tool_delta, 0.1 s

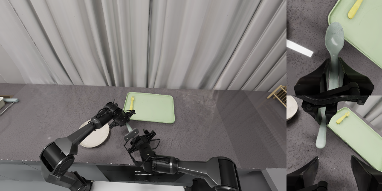R -7 673 332, -19 59 79, 79 -38 48, 62. L -89 688 420, 17 94 31, 84 -30 45, 14. Camera 787, 1 73 68, 100 -2 0

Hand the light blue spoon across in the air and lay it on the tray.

R500509499496500500499 L496523502496501498486
